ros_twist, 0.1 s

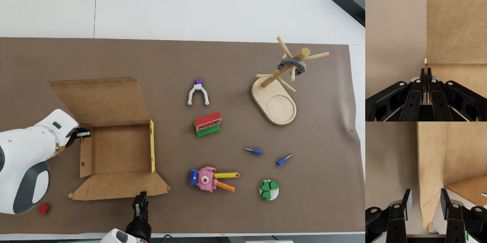R 294 115 73, 50 3 -86, 86 6 50, 42. L 529 344 84, 25 2 -97, 7 -100 0, 6. Camera 462 0 751, 15 -2 -99, 1 -100 2

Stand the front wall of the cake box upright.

right_twist: {linear: {x: 0.008, y: 0.000, z: -0.020}, angular: {x: 0.00, y: 0.00, z: 0.00}}
right_gripper: {position: 0.042}
left_twist: {linear: {x: 0.000, y: 0.000, z: 0.000}, angular: {x: 0.00, y: 0.00, z: 0.00}}
left_gripper: {position: 0.000}
